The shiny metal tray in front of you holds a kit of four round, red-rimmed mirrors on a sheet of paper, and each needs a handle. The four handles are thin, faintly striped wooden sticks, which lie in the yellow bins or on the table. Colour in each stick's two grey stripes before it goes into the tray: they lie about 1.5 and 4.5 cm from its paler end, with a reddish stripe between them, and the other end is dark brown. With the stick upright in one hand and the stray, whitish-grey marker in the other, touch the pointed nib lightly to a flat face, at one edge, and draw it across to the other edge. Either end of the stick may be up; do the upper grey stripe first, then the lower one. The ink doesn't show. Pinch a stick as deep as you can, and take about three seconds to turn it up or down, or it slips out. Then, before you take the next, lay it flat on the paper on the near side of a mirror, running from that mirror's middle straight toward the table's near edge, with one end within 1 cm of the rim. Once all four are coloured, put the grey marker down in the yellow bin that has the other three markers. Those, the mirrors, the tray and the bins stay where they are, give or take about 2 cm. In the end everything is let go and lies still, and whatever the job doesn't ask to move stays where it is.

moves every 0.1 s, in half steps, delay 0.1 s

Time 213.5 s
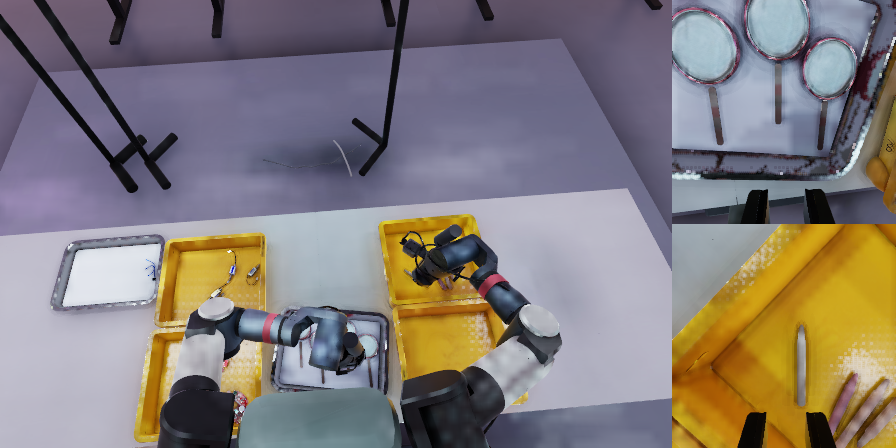C561 R560792366478596517564500577020e596713298 L499783300514599501599486508018e428728307

R500490500 L494490505e496486509
Le500490507
Re498508496
Re498508496
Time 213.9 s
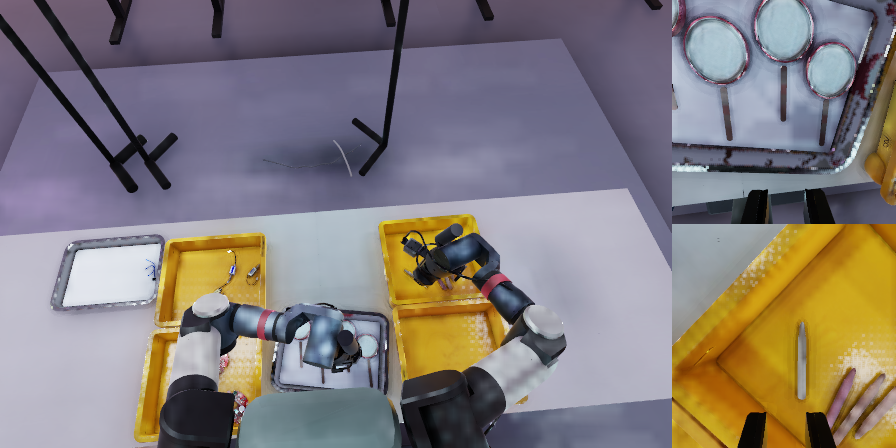C561 R561791366479596517564500577020e597711297 L498782301514599501599486508018e426726308

hold
hold
hold
hold
hold
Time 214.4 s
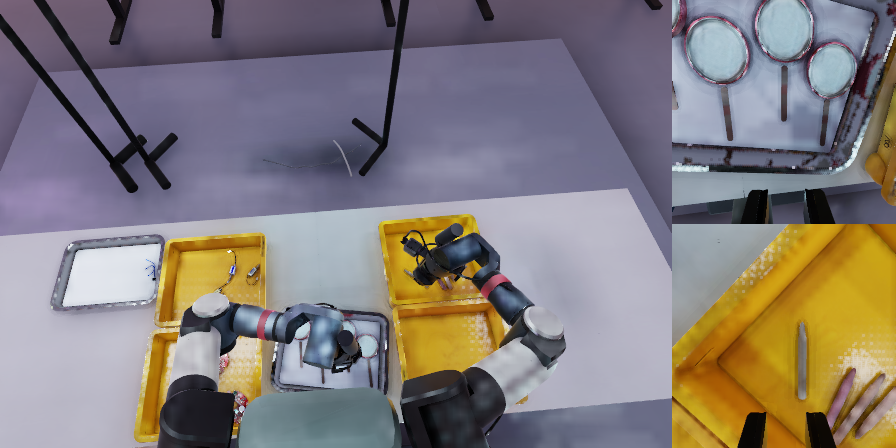C561 R560791366478596518564500577020e597712297 L498782301514599501599486508018e426726308

hold
hold
hold
hold
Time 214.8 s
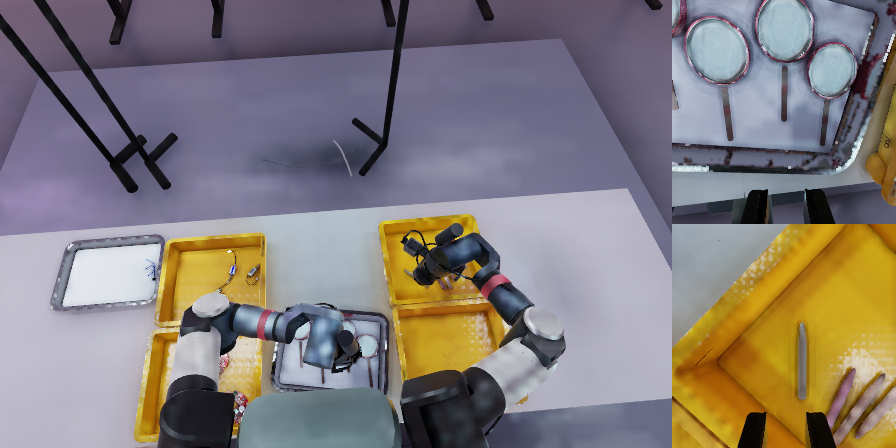C561 R560791366478596518564500577020e597712297 L498782301514599501599486508018e426726308

hold
hold
hold
hold
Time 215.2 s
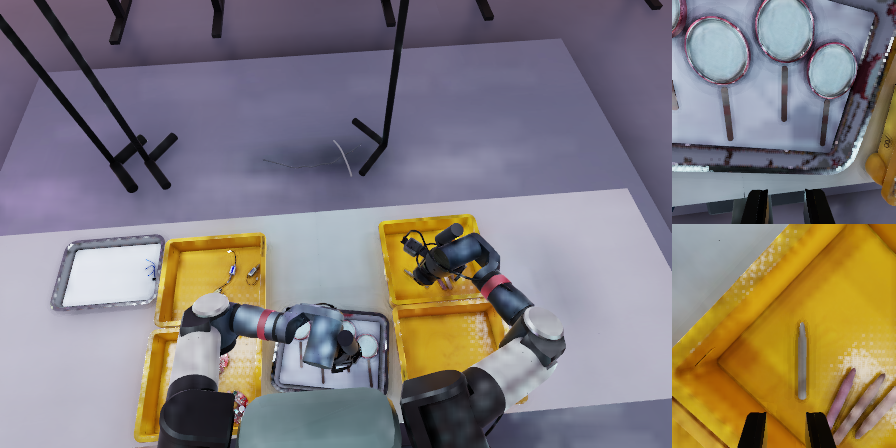C561 R560791366478596517564500577020e597712297 L498782301514599501599486508018e426726308

hold
hold
hold
hold
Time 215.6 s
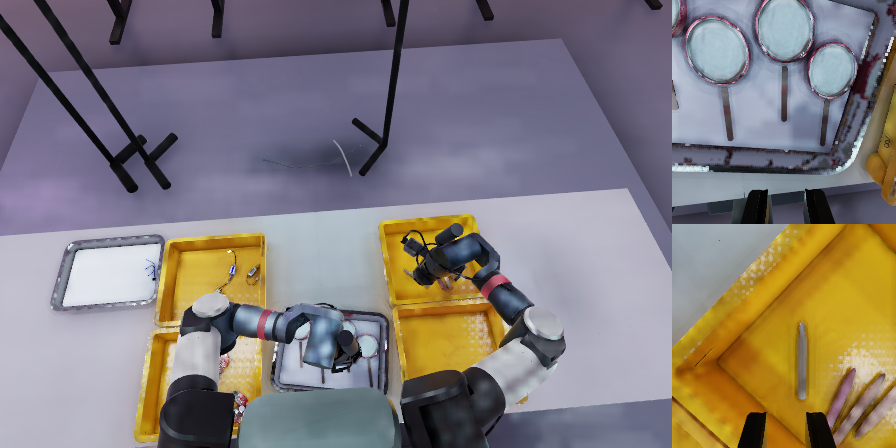C561 R560791366478596517564500577020e597712297 L498782301514599501599486508018e426726308

done
